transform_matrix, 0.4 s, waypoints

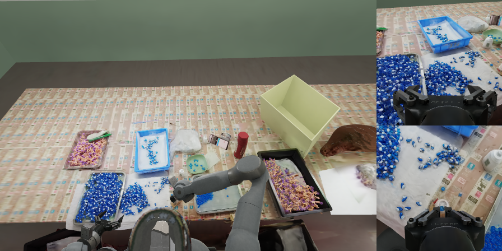R 401 14 69, 25 18 -95, 58 -81 0, 10. L 293 335 158, 77 -23 -59, -27 -96 2, 102. Camera -89 -58 1297, 66 -1 -75, -2 -100 0
right matrix: 0.774 0.583 0.248 0.401 0.555 -0.812 0.179 0.014 0.306 -0.001 -0.952 0.069; gripper: 0.010
left matrix: 0.574 -0.269 0.773 0.293 -0.145 -0.963 -0.228 0.335 0.806 0.019 -0.592 0.158; gripper: 0.102

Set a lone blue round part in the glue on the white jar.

right matrix: 0.773 0.583 0.249 0.407 0.555 -0.812 0.179 0.017 0.307 -0.001 -0.952 0.064; gripper: 0.004
